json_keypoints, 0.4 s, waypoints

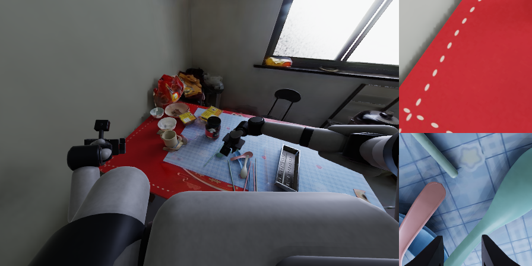R 475 -118 73, 0 -2 -100, 61 79 -2, 22. L 410 468 200, 70 33 -63, 25 -94 -22, 89. Base. Camera 61 59 627, 71 1 -71, 1 -100 0
{"right": {"points": [475.1, -115.6, 192.9, 461.9, -134.6, 73.3, 487.5, -101.7, 72.5]}, "left": {"points": [326.0, 428.1, 275.9, 423.6, 416.0, 188.1, 396.7, 519.2, 211.9]}, "base": [0.0, 0.0, 0.000]}

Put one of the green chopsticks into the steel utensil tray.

{"right": {"points": [473.6, -27.4, 184.6, 460.2, -44.6, 64.5, 487.3, -9.9, 64.6]}, "left": {"points": [326.1, 428.1, 275.9, 423.7, 416.0, 188.1, 396.8, 519.2, 212.0]}}
